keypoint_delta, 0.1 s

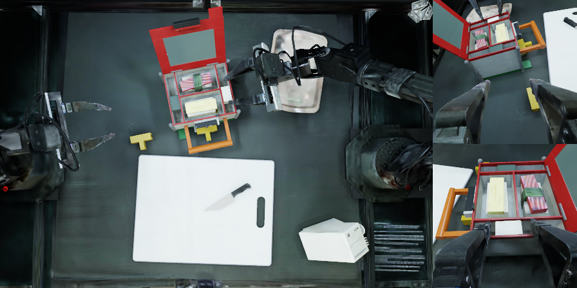R 51 741 177, -89 42 -18, -20 0 98, 47. L -220 689 93, 89 40 20, 12 22 -97, 48. Camera 856, 2 100 7, 100 -2 0

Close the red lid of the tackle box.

R500501500501499496500500505 L514516486479532512500503492
